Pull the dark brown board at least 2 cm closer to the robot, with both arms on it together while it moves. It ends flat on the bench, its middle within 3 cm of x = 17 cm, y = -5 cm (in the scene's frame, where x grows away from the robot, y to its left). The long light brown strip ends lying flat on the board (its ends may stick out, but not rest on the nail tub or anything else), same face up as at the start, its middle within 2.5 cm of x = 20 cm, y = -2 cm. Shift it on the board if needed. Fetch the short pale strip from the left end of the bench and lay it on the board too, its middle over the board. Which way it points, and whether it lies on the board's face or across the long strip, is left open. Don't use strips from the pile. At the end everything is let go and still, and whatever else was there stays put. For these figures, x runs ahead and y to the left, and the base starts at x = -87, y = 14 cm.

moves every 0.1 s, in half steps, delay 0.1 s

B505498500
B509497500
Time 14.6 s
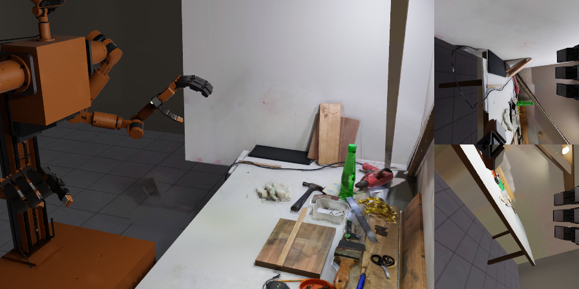C520 R373673602574562472535500594114e273667633 L467654796556581481576459550121e333660807 E500539

L502498499 B514495500
L504496499 B517494500
L504496499 B519493500
B519493500
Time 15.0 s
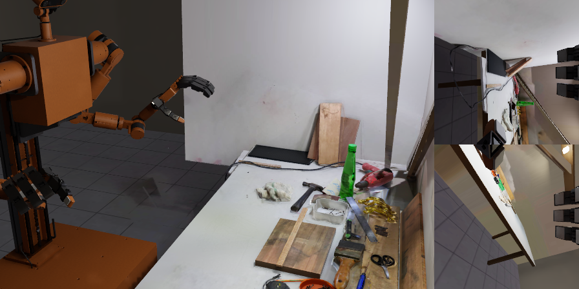C520 R375673600574562472535500594114e275667631 L469654794556581481576459550121e335660806 E500539

B519493500
B519493500
B519493500
B519493500
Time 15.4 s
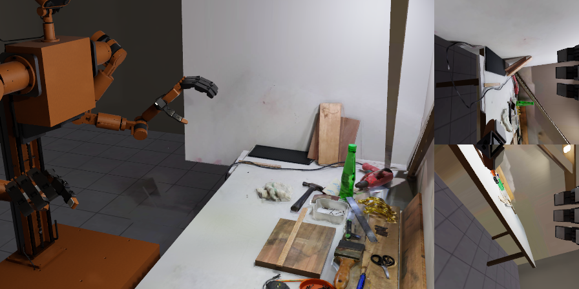C520 R379673597574562472535500594114e279667628 L473654791556581481576459550121e339660802 E500539

B519493500
B519493500
B519493500
B519493500
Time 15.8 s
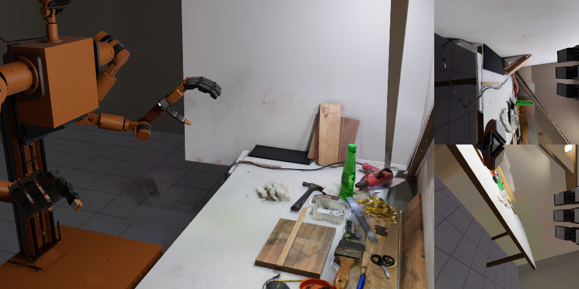C520 R383673594574562472535500594114e283667625 L477654788556581481576459550121e343660799 E500539

B519494500
B519494500
B519494500
B519493500
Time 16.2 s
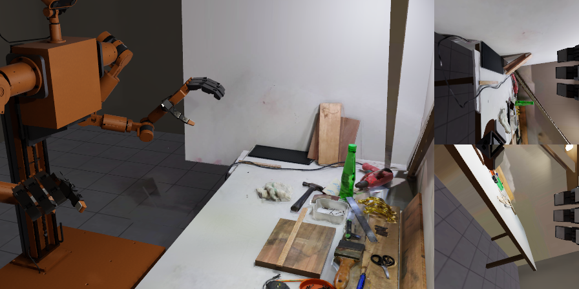C520 R387673591574562472535500594114e287667622 L481654785556581481576459550121e347660796 E500539

B519493500
B519493500
B519493500
B518493500
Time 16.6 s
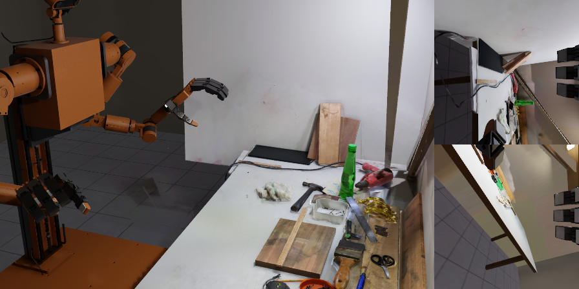C520 R391673588574562472535500594114e291667619 L485654782556581481576459550121e351660793 E500539

B518493500
B518493500
B519493500
B519493500
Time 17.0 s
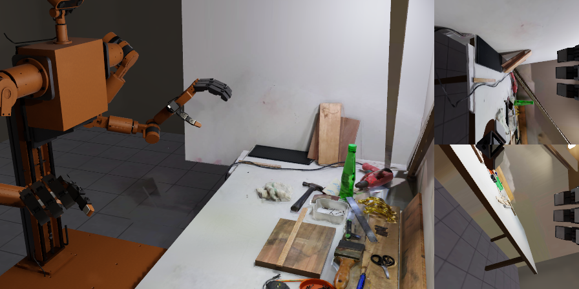C520 R394673585574562472535500594114e295667616 L489654779556581481576459550121e354660790 E500539

B519493500
B519493500
B519493500
B519493500
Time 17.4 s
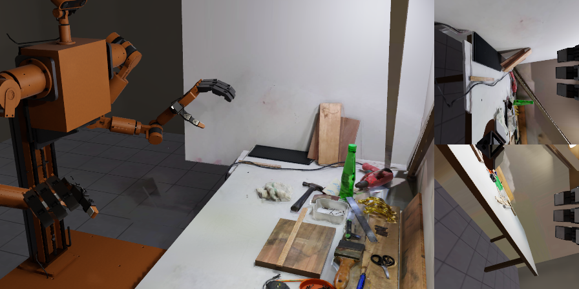C520 R398673581574562472535500594114e299667612 L493654776556581481576459550121e358660787 E500539

B519493500
B519494500
B519494500
B519494500
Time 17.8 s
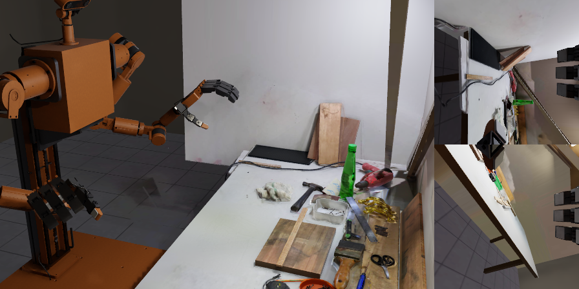C520 R402673578574562472535500594114e303667609 L497654773556581481576459550121e362660784 E500539

B519493500
B519493500
B519493500
B519493500
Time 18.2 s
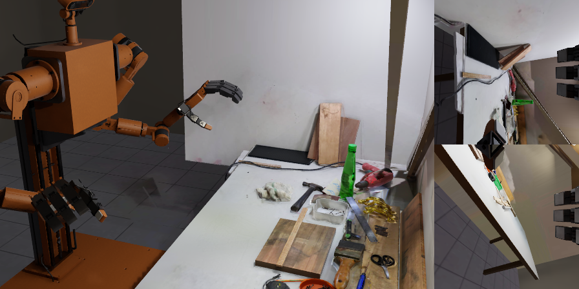C520 R406673575574562472535500594114e307667606 L501654770556581481576459550121e366660781 E500539

B519493500
B519493500
B519493500
B519493500
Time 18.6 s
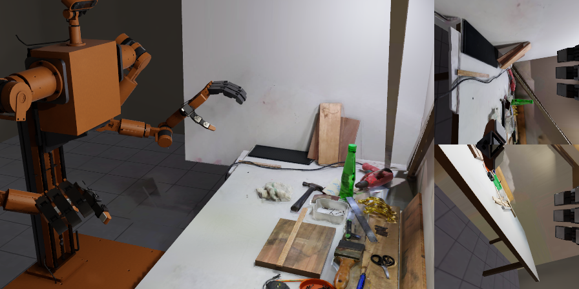C520 R410673572574562472535500594114e311667603 L505654767556581481576459550121e370660778 E500539

B519493500
B519493500
B519493500
B519493500
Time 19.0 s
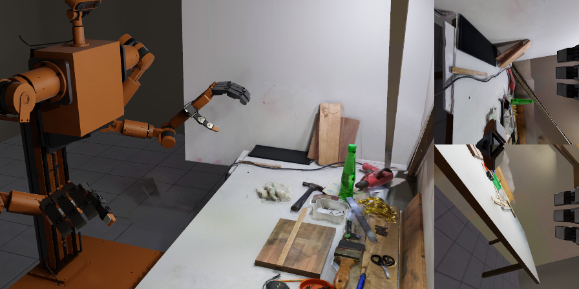C520 R414673569574562472535500594114e315667600 L509654763556581481576459550121e374660774 E500539

B519493500
B519493500
B518494500
B518494500
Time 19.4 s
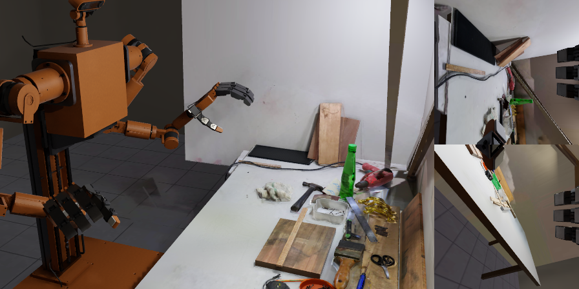C520 R418673566574562472535500594114e319667597 L513654760556581481576459550121e378660771 E500539

B518494500
B519493500
B519493500
B519493500
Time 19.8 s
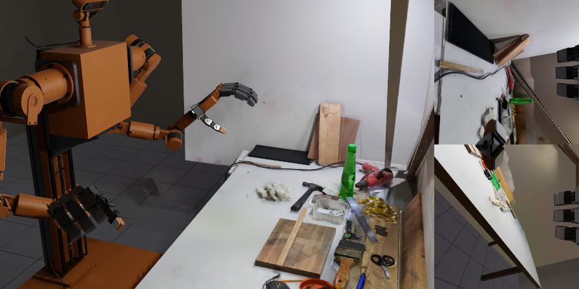C520 R422673563574562472535500594114e322667594 L516654757556581481576459550121e382660768 E500539

B519493500
B519493500
B519493500
B519493500
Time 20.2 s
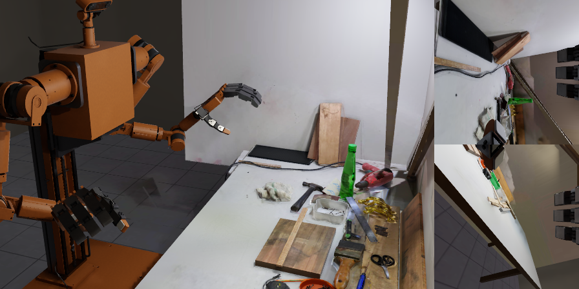C520 R426673560574562472535500594114e326667591 L520654754556581481576459550121e386660765 E500539

B519493500
B519493500
B519493500
B519493500
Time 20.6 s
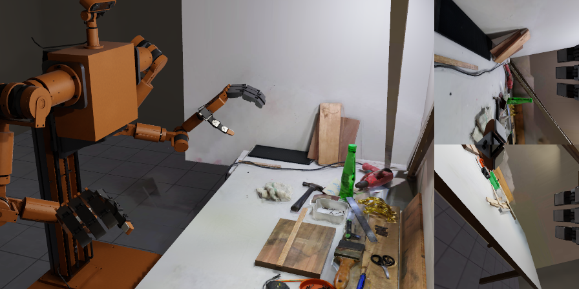C520 R430673557574562472535500594114e330667588 L524654751556581481576459550121e390660762 E500539

B519493500
B519493500
B519493500
B519493500
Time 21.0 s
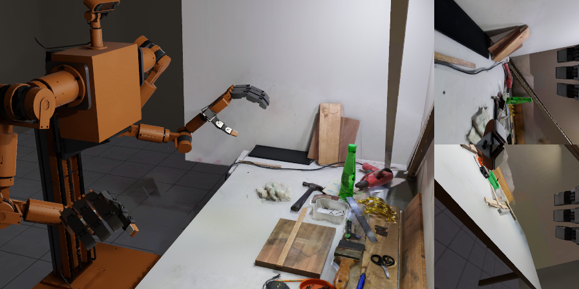C520 R434673554574562472535500594114e334667584 L528654748556581481576459550121e394660759 E500539

B519494500
B519494500
B519494500
B519493500
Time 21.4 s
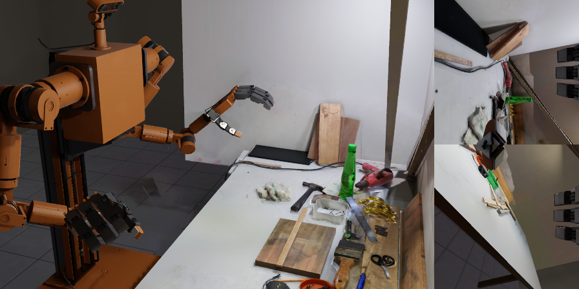C520 R438673551574562472535500594114e338667581 L532654745556581481576459550121e398660756 E500539

B519493500
B519493500
B519493500
B519493500
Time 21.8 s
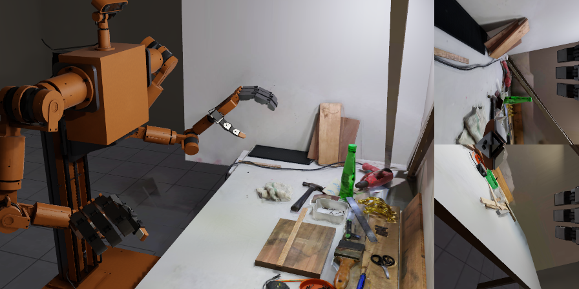C520 R442673547574562472535500594114e342667578 L536654742556581481576459550121e402660753 E500539

B518493500
B519493500
B519493500
B519493500
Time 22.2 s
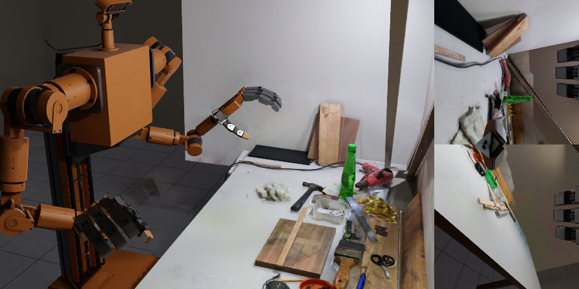C520 R446673544574562472535500594114e346667575 L540654739556581481576459550121e405660750 E500539

B519493500
B519493500
B519493500
B519493500
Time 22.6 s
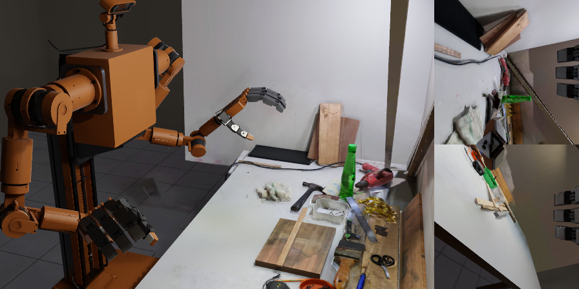C520 R450673541574562472535500594114e350667572 L544654736556581481576459550121e409660747 E500539

B519493500
B514495500
B509497500
B505498500
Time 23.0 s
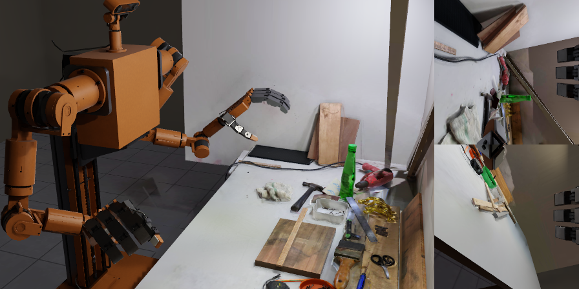C520 R453673538574562472535500594114e353667569 L548654733556581481576459550121e413660744 E500539

hold
hold
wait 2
R511492502496494506500 L504504482505506502493
R521484505493486511500 L510506464510510505493
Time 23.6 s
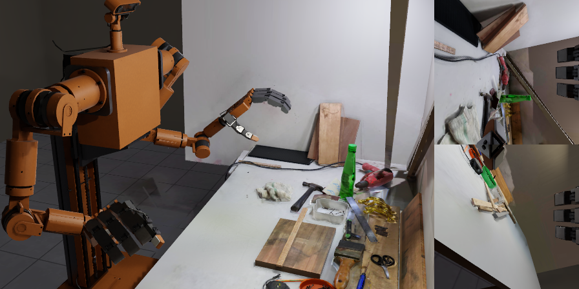C520 R454673538573562472535501594114e353666567 L548654732555581481577459549117e414660744 E500539

R546474509488472524500 L522512428519520512500
R564468512481462535500 L530518397527530516500
R576472516478456538500 L534528385528528513500e555526539
R581480517478454538500 L535534382525522510500e563522521
